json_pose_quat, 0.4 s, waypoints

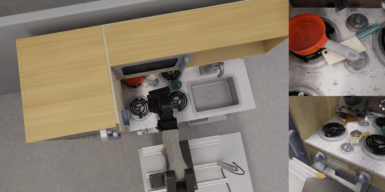R 387 3 84, 72 14 -68, 10 -99 -9, 46. Camera 233 85 1274, 16 -3 -99, -18 -98 0
{"arm": {"position": [0.387, 0.003, 0.084], "rotation": [0.062, -0.917, -0.030, -0.394], "gripper": 0.046}}

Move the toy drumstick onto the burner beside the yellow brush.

{"arm": {"position": [0.375, -0.088, 0.075], "rotation": [0.021, -0.918, 0.022, -0.395], "gripper": 0.039}}
